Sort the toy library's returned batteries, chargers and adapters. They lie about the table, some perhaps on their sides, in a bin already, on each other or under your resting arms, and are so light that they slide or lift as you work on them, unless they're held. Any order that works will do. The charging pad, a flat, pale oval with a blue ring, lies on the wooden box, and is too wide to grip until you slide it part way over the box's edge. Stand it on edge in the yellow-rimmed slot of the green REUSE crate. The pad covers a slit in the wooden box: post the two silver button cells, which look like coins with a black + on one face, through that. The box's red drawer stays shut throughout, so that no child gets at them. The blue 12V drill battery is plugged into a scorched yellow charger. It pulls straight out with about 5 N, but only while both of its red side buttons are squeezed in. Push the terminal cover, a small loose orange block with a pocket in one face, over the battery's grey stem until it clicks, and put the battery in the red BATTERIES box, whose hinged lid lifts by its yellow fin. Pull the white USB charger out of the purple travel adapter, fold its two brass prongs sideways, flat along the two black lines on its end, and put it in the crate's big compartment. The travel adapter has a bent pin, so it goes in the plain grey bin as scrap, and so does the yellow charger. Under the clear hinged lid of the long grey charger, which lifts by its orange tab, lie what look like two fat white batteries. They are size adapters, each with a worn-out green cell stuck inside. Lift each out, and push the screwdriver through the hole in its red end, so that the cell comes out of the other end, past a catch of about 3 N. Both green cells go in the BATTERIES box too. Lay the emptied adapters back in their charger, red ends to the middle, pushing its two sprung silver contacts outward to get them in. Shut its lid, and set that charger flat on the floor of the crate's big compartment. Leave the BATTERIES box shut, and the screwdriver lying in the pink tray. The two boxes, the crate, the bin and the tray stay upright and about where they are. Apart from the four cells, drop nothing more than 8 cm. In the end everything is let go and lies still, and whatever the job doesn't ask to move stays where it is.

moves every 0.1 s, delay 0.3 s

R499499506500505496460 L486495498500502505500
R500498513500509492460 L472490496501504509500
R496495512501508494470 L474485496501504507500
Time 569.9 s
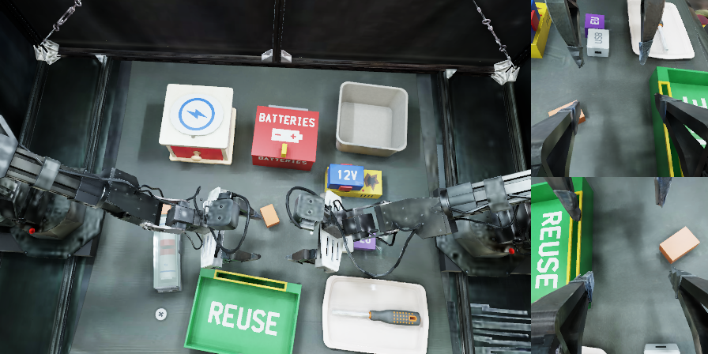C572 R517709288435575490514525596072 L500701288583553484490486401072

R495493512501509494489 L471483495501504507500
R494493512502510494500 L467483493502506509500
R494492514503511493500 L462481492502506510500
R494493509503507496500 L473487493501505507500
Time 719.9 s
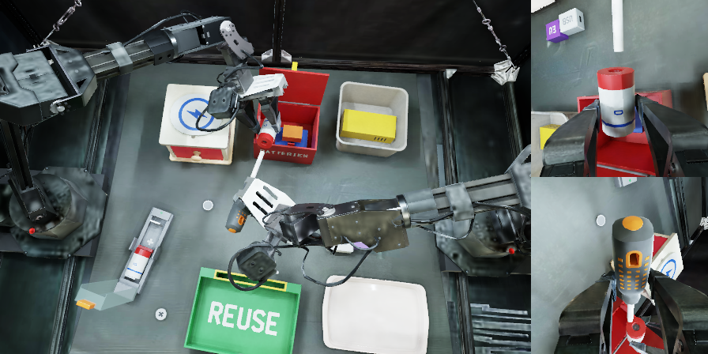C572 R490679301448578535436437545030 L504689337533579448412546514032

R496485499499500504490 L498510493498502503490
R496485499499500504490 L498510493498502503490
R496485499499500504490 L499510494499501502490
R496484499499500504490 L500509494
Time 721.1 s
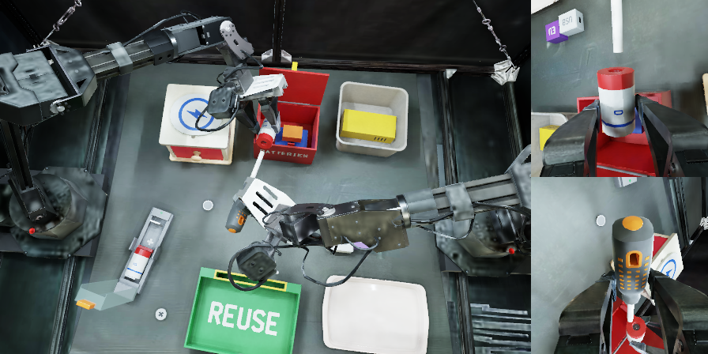C572 R490679301448578535436437545030 L504689337533579448412546514032

R497485499499500504490 L499509494498501503490
R496485499499500504490 L499508495
R497485499499500504490 L499508496
R497485499499500504490 L500509495
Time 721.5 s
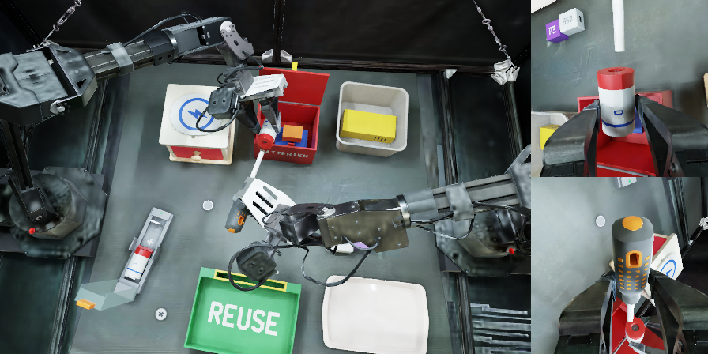C572 R490679301448578535436437545030 L504689337533579448412546514032

R497485499499500504490 L500509495
R498486501499500504490 L500511495
R498486503499500504490 L500515494
R498487505499500504490 L500517494
R499487506499500504490 L499518493
R498486504499500504490 L499516494
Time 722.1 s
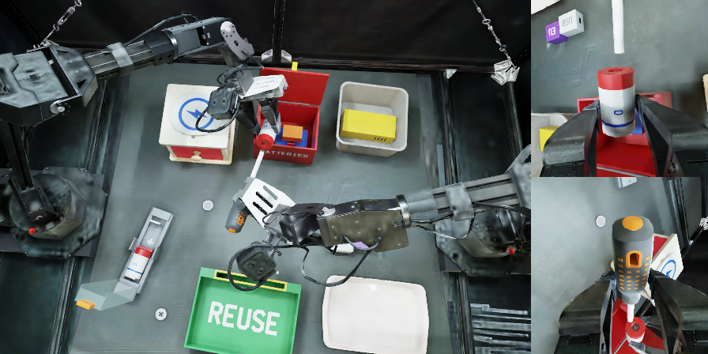C572 R490679301448578535436437545030 L504689336533579448412546514032

R498485502499500504490 L499513495
R498483500499500505490 L499511495
R498483499499500505490 L499511494
R497482499499500505490 L499511494
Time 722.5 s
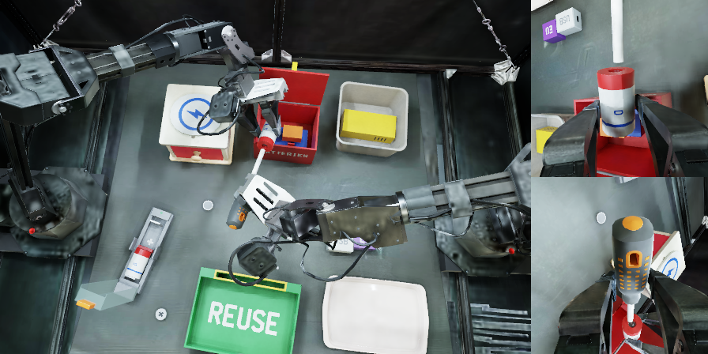C572 R490680303448578535436438545030 L504691336533579448412545514032

R497482499499500505490 L499510494
R497482499499500505490 L499510495
R497482499499500505490 L499511495
R497482499499500505490 L499507497
R497482499499500505490 L499506497
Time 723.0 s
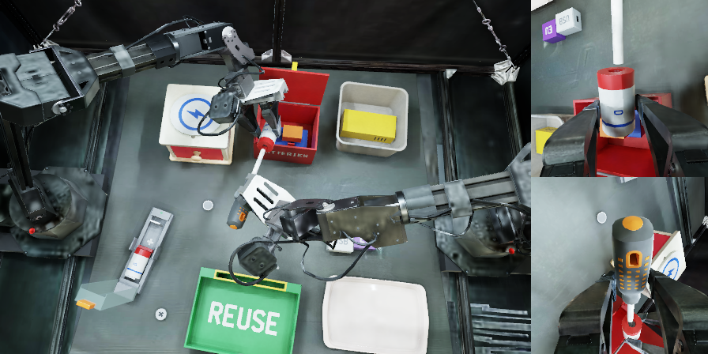C572 R490681303448578535436438545030 L504692336532579448412545514032

R497482499499500505490 L499506497
R497482499499500505490 L500505497
R497482500499500505490 L500505497
R497483499500500504490 L499506497
R498488500 L500505498
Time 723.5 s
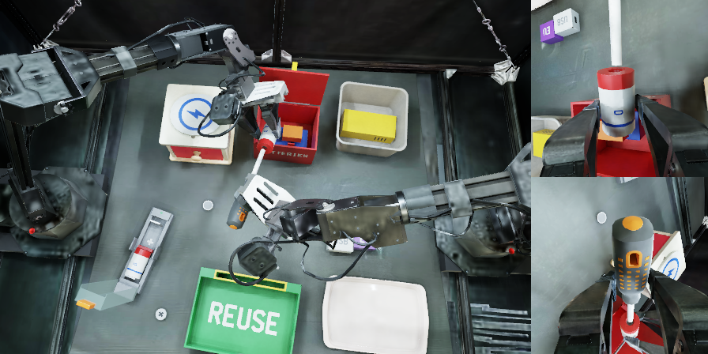C572 R490680303448578535436438545030 L504692335532579447412545514032

R498490500 L500505498
R497490500 L500505497
R498490499 L500505498
R498490499 L499505497
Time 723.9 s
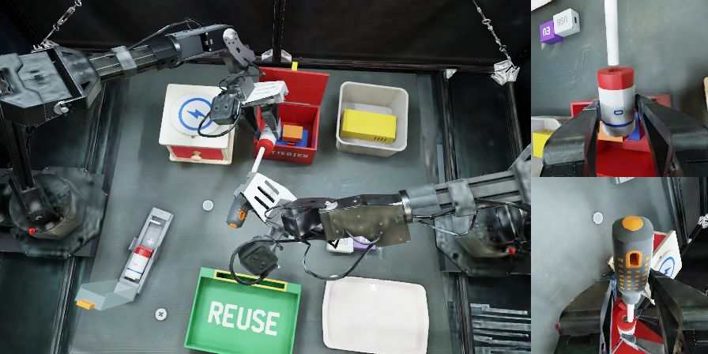C572 R490679303447577535437437545030 L504693335532579447412545514032

R498490499 L500505497
R498490499 L499505497
R498491499 L499505497
R498492499 L499506497
R498494499 L499505497
R498495499 L499505497
R499498499 L500505497
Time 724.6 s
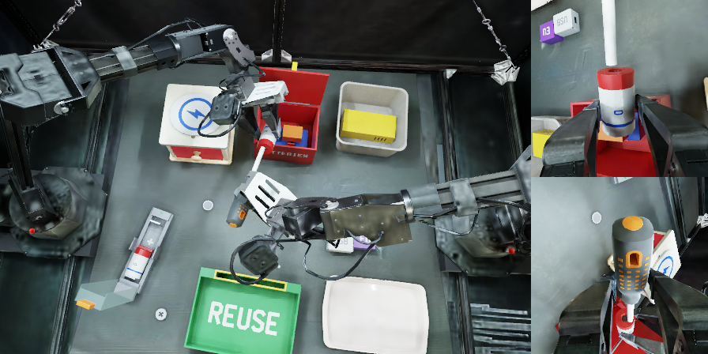C572 R491678303447577535438436545030 L504693335532579447412545514032

L500503499
L500502500
hold
hold
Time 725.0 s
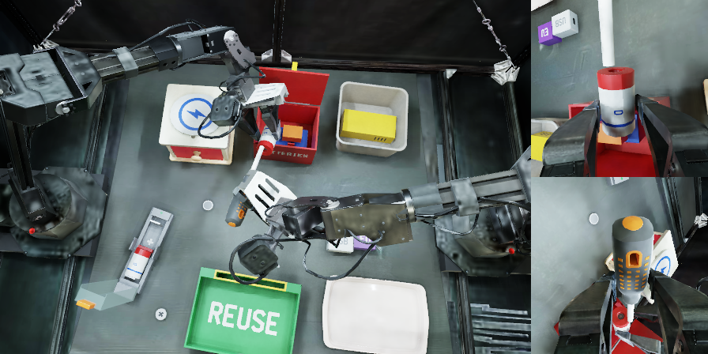C572 R490677303446576535438436545030 L504693335531579447411544514032

R499505495 L500500501
R499511491500499500490 L500498502
R499511492 L500498501
R501516491500498498490 L501497503
R502520493501498497490 L501498503
R502523492501498496490 L501498503
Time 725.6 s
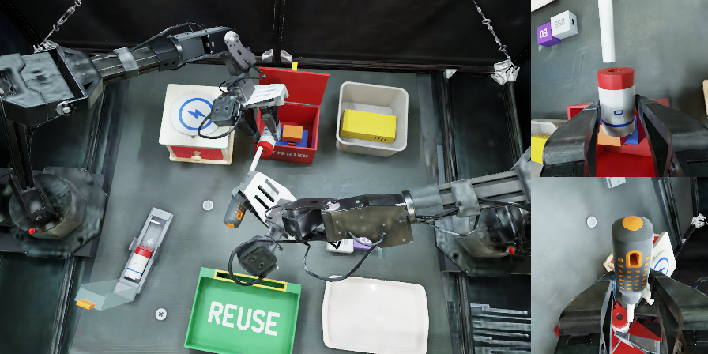C572 R489676302444575535440434546030 L504694334530579446411544514032

R502522494501499496490 L501497503
R504519499501500496490 L501498503
R505516502501500496490 L501497503
R506514504500501497490 L501498503
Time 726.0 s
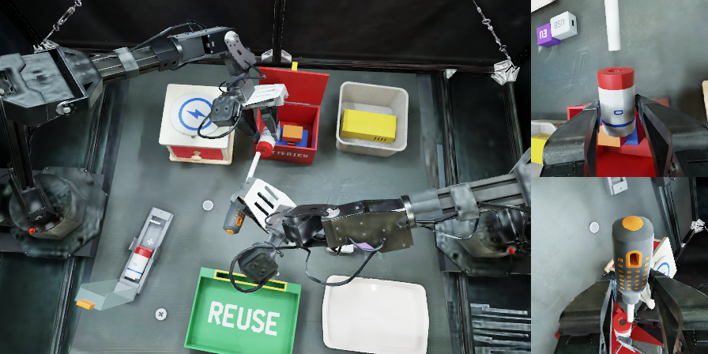C572 R489677300443575534440434545030 L504694334530579446411544514032

R507511507500501497490 L501497503
R507509509 L501498503
R505507507 L501497503
R504505505 L501498503
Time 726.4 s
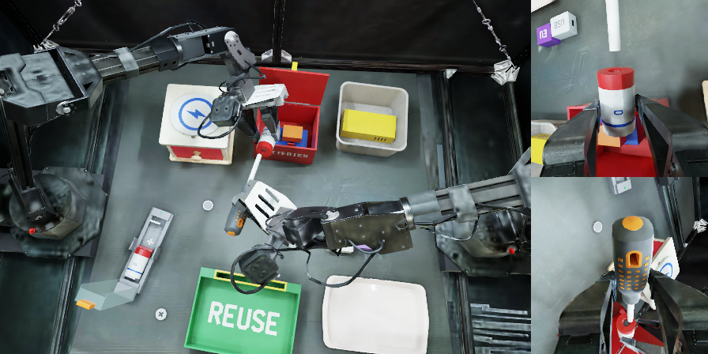C572 R490679299444576534439435545030 L504694334530579446411544514032

R504505504 L501497503
R504505503 L501497503
R504505503 L501497503
R503505503 L501497503
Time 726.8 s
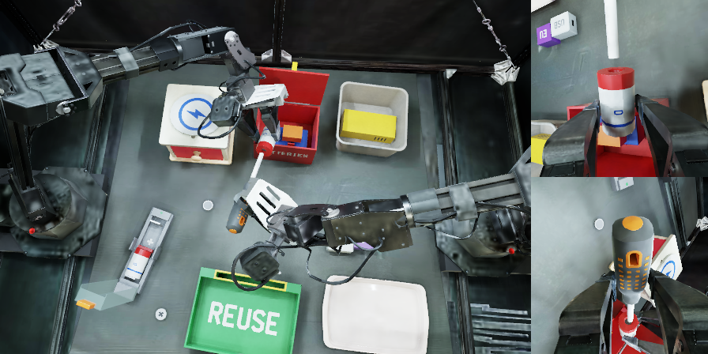C572 R490680301445576534439435546030 L504694334530579446411544514032

R503506503 L501497503
R503506503 L501497503
R503506503 L501497503
R503505503 L501498502
R503506503 L501498503
R503505503 L501498503
R503505503 L501498503
R502504503 L501498503
R502503502 L501498502
R502503502
R502503503 L500499502
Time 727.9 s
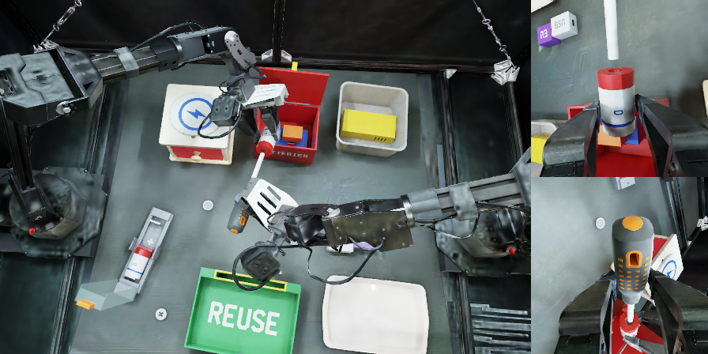C572 R491680301445576534439435546030 L504693334530579446411544514032

R502504502 L500499502
R502504502 L500500502
R501503502
R501503502
R501503501
R501503501
R501503501
R501503501
R501502501
R501502501
hold
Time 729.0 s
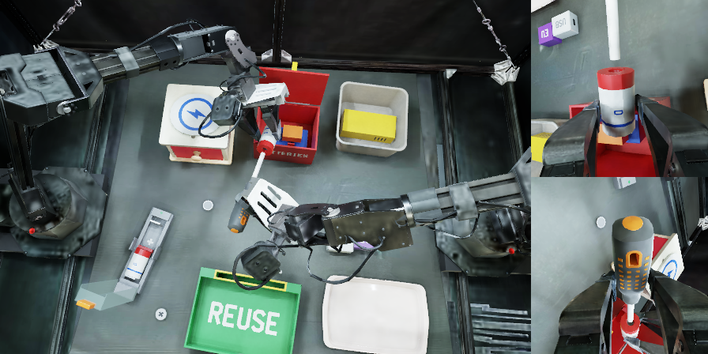C572 R491680301445576534438436545030 L504693335530579446411544514032

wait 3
R499500502
R500500503
R500500503
R501501502
R501501503
R501501504
R501501505
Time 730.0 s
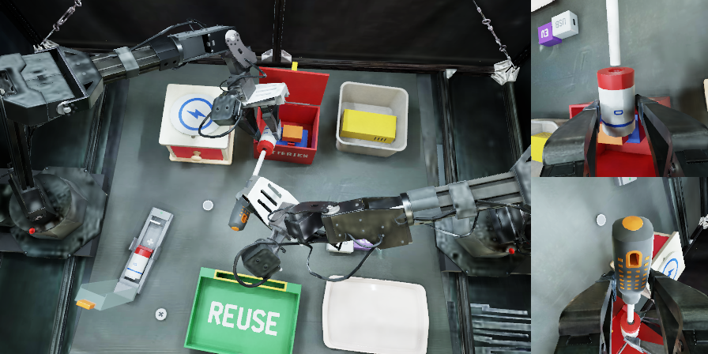C572 R491681302446577534438436545030 L504693335530579446411544514032

R502500505
R502500506
R502500507
R502500507
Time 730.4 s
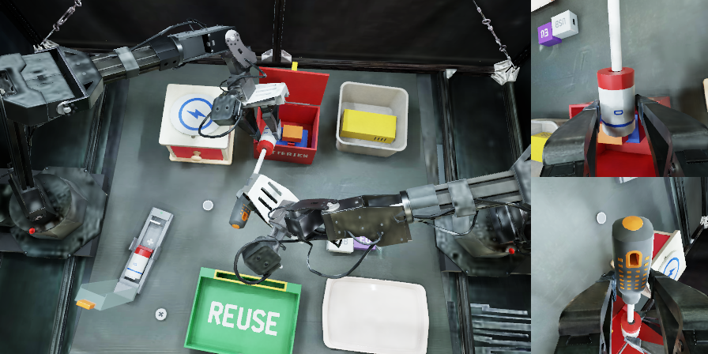C572 R491682303446577534438436545030 L504693335530579447411544514032

R501499505
R501500505
R501500506
R501500505
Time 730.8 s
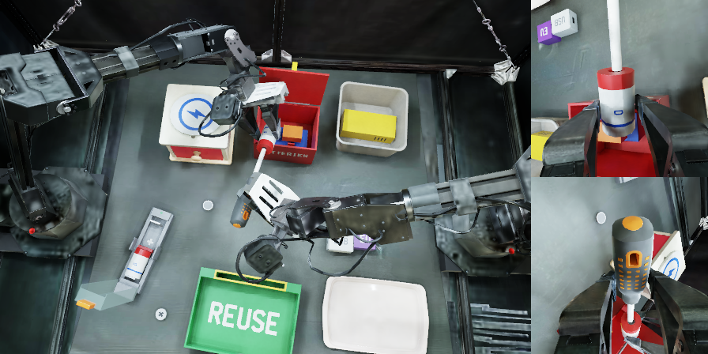C572 R492682304445577534438436545030 L504693335530579447411544514032

R501500505
R501500505
R501500505
R501500505
R501500505
R501500505
R501501504
R501501504
R501501504
R501500504
R501501504
R501501504
R501500504
R501500504
R501500504
R501500504
R501501504
R500501504
R500501504
R501501504
R500500501
R498499497
R499497495
R499497493
R498497493
R498498492 L498501502
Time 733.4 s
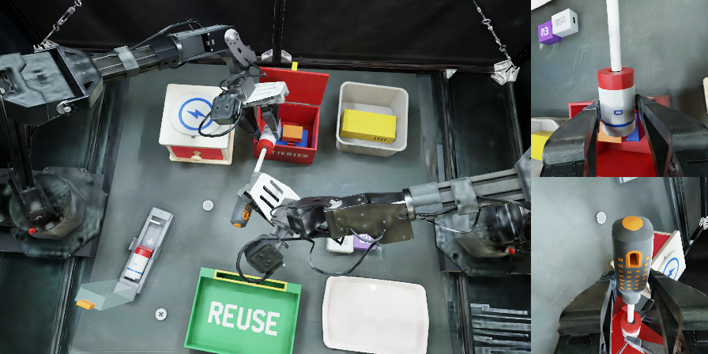C572 R492682304445577533438436545030 L504693335531579447411544514032

R497498494 L498500504
R497498495 L498501504
R498499496 L498500504
R499500499 L498501504
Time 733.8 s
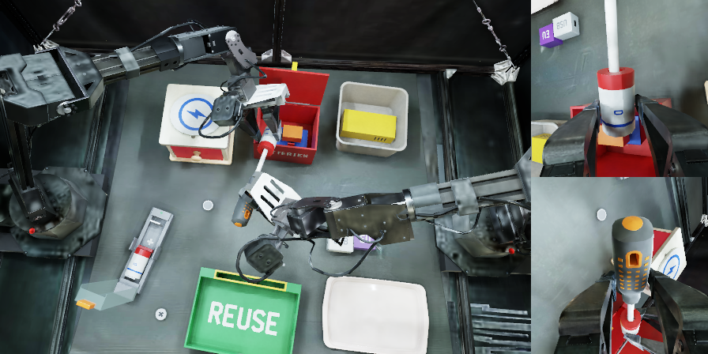C572 R492682304446577535438436545030 L505693334530578446411544514032

R499500501 L498500504
R500501503 L499500504
R501501503 L499500503
L500500502
R500500498 L499500503
R500498496 L499500502
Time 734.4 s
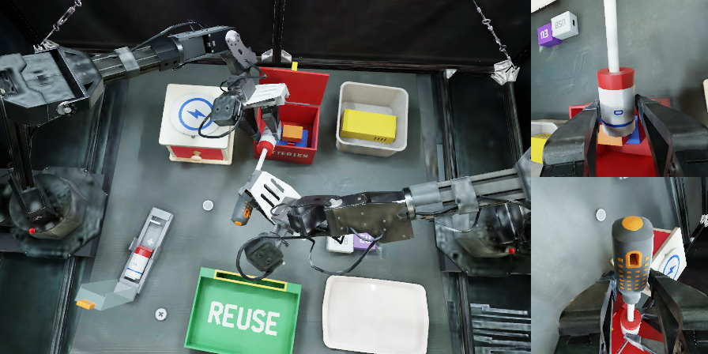C572 R492682305446577534438436546030 L504693334530579446411544515032

R500498496 L499500503
R500499496 L499500503
R500498496 L499500503
R499499496 L499500503
R500499496 L499500503
R499499496 L499500503
R499499497 L499500503
R499499496 L499500502
R499499496
R499499496
R499499496
R499499496 L499500502
R499499496
R499499496
R499499497
R500499497
R499499497
R500499497
R499499497
R500499497
R499499497
R501500502
R502502507
R504503511
R505505515
R505505517 L501499498
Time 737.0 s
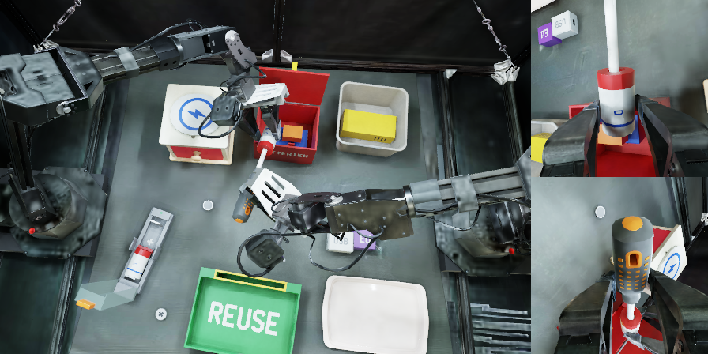C572 R493682306446577534438436545030 L504693335530579446411544514032

R506507519 L502500496
R506507519 L502500497
R505506516 L501500497
R504506513 L502499497
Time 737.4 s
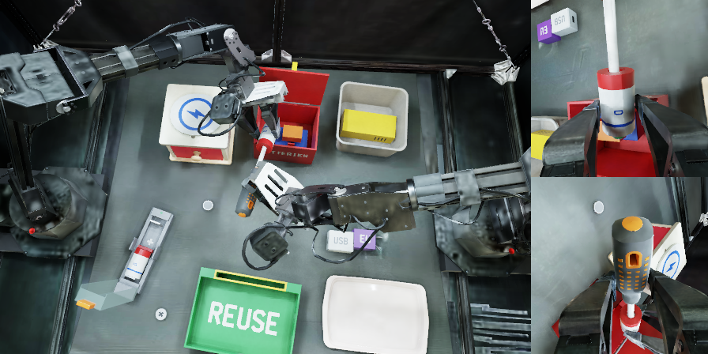C572 R494683309445576534438435544030 L504693336531579447411544513032

R503504509 L502500498
R503504508 L502500498
R503504509 L501499497
R504505511 L502500497
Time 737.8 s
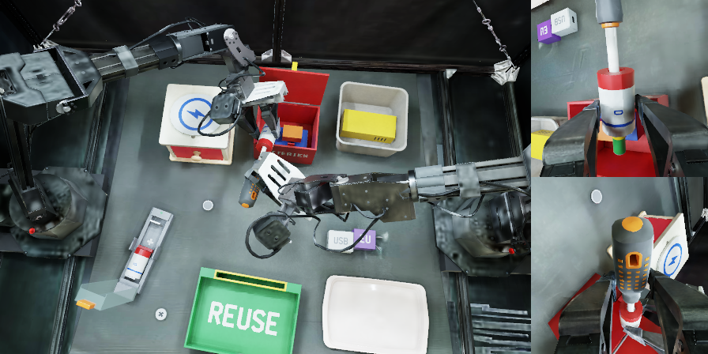C572 R495684314445576534438435544030 L504693336531579447411544513032

R504505511 L502500498
R503503509 L502500498
R502503506 L502499498
R502503504 L502500497
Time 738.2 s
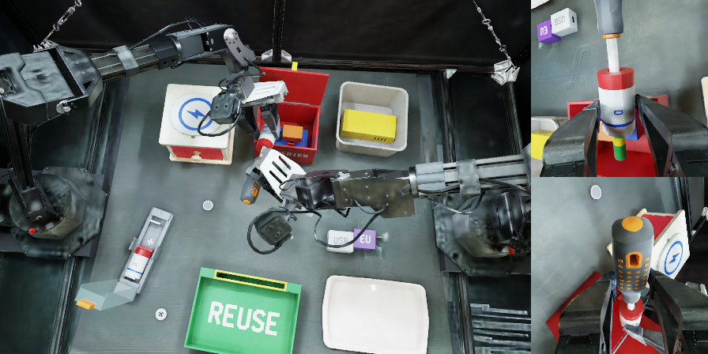C572 R496685316445576534438435544030 L504693336531579447411544513032

R501502503 L501500498
R502503502 L501500498
R502503502 L502499498
R502503502 L501500497
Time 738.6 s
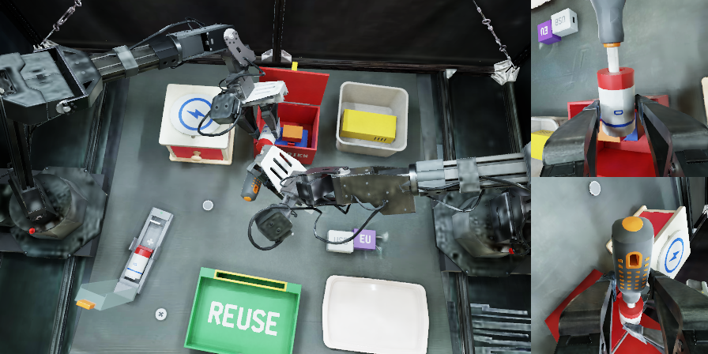C572 R496685317445576534438435545030 L504693336531579447411544513032

R501502502 L502500497
R501502502 L501500497
R501502502 L501500498
R501502502 L501499498
